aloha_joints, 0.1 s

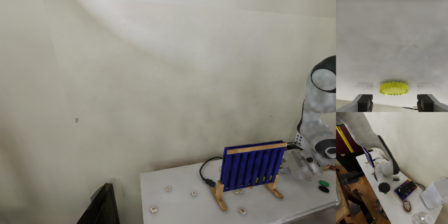R joints -10 68 -29 -105 109 109 67, 486 -254 21, 59 50 -64, -65 76 0, 49. Camera 139 542 531, 89 -35 -31, -37 -93 0
[-0.172, 1.190, -0.505, -1.836, 1.910, 1.903, 1.169, 0.63]

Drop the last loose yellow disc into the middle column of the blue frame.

[-0.176, 1.205, -0.503, -1.823, 1.914, 1.902, 1.170, 0.64]
